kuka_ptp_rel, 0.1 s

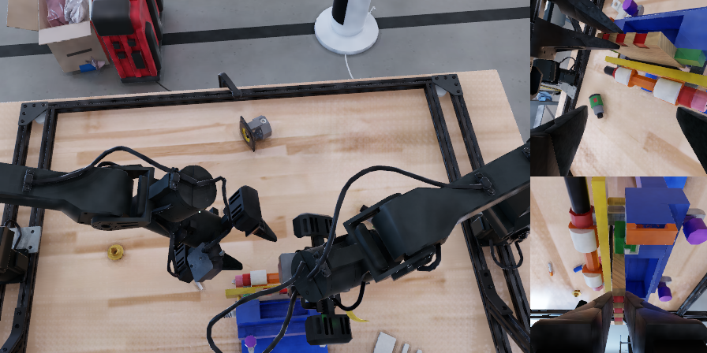R joints 20 97 83 -48 10 17, -116 -60 189, 0 50 -87, -100 -1 -1, 10. L joints -3 94 68 -15 9 70, -51 -1 188, -19 -73 -66, -30 68 -67, 79. Camera -271 -10 904, 44 -3 -90, -8 -100 -1

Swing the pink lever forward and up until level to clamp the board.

R: PTP_REL {A1 -0.04, A2 0.04, A3 -1.23, A4 1.26, A5 -0.05, A6 -0.03}
R: GRIP(0.0)
L: GRIP(79.8)
